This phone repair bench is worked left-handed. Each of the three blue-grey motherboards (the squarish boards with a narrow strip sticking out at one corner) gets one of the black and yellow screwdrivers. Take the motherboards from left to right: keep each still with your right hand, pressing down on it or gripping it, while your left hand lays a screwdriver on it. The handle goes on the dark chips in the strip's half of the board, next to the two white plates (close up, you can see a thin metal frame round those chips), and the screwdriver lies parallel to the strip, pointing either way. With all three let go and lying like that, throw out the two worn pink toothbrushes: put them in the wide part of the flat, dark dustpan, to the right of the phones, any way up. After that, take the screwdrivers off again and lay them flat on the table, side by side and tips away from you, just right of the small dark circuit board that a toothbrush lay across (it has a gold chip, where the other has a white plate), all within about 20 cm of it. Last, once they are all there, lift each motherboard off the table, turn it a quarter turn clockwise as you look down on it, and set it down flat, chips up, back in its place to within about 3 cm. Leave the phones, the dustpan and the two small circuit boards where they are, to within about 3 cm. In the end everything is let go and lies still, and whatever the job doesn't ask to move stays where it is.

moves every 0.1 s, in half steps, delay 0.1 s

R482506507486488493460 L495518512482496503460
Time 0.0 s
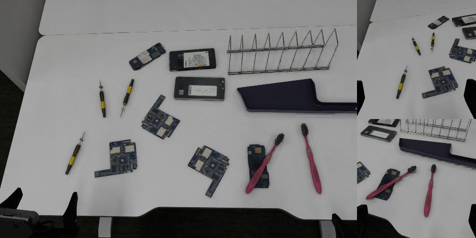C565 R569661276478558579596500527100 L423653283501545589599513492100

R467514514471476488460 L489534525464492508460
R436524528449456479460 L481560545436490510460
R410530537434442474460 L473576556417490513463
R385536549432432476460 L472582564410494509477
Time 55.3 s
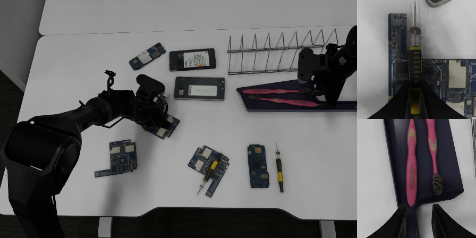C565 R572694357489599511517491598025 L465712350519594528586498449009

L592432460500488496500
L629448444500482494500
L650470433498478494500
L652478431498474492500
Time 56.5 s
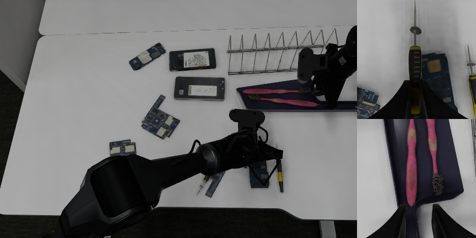C565 R572694357489599511517491598025 L537706316517593532598487485009

L632502434502474494500
L619510439502476494500
L572526462502484498500
L531540482502490500500
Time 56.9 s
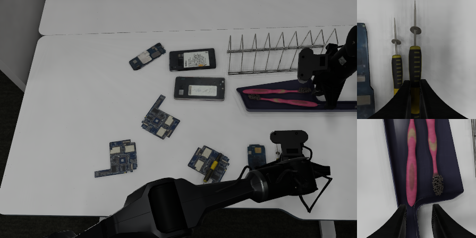C565 R572694357489599511517491598025 L555712306516593533599485495009

L506534498504494502500
L502522508
L504502508
L504498506
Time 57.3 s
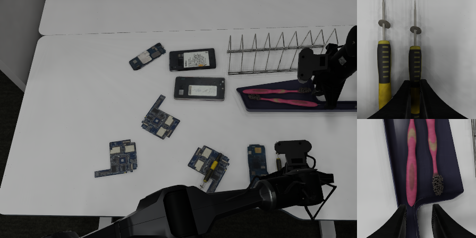C565 R572694357489599511517491598025 L555716306515593534599485497009

L500498506
L500498504
L500498504
L500498504
L500498504
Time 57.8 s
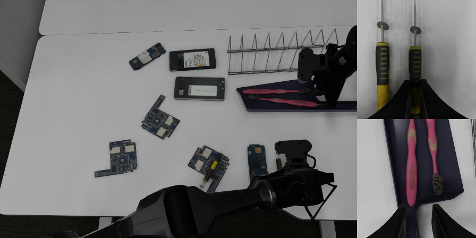C565 R572694357489599511517491598025 L555716306515593535599485497009

hold
hold
hold
hold
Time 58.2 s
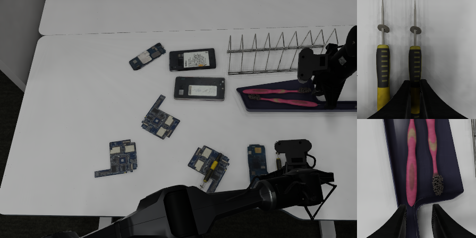C565 R572694357489599511517491598025 L555715306515592535599485497009

L500498500500500500520
R500498500 L500498500500500500520
L500484498500500500511
R500500500 L498474498
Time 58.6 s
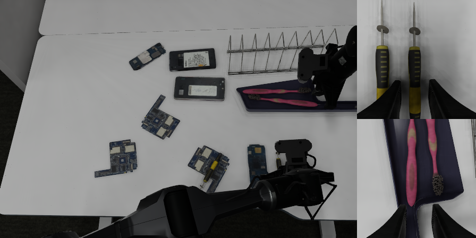C565 R572694357489599511517491598025 L555715307515592535599485497028

L468454502496500502500
L440436506494500502500
R475504483498488500500 L391442513488498505500
R450508467498474500500 L357460523486496503500
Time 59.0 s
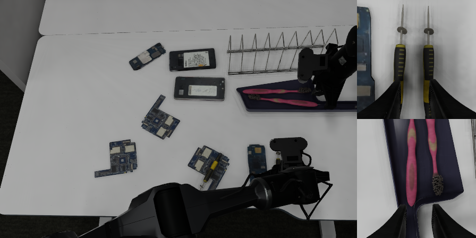C565 R572694357489599511517491598025 L546709306512594533599488498028

R408516441496454500500 L337480528484496503500
R371520426494438502500 L331490526482496503500
R355522415494428502500 L333492522482496501500
R350522411494426502500 L335492520482496501500
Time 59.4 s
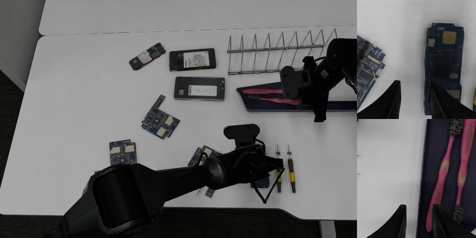C565 R555697345486599504487494599025 L516707311506597524600493503028

R352522409494424500500 L335492520482496501500
R354524409492426500500 L335492520484496501500
R354524409492426498500 L333494520484496501500
R356526407492426498500 L333494520484496503500
